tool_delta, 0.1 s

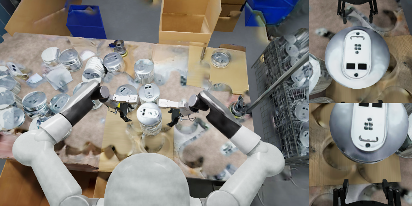R 74 1021 373, -48 88 5, 12 1 99, 68. L -148 1019 398, 48 88 -6, -13 0 -99, 69. Camera 1214, -1 91 41, 100 1 0

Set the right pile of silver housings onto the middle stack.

R501502460499500500501 L500499460501500500501
